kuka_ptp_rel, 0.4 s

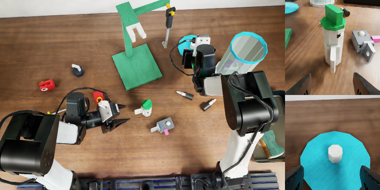R joints 6 117 52 35 8 5, 508 -217 62, 86 -4 -50, -5 -100 0, 66. L joints -7 99 18 37 61 41, 253 69 65, 25 -91 -34, -96 -27 1, 49. Camera -1 5 890, 36 0 -93, -4 -100 -1

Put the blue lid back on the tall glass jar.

R: PTP_REL {A1 -0.55, A2 4.42, A3 3.15, A4 0.88, A5 -0.23, A6 0.18}
R: GRIP(65.9)
L: GRIP(50.2)
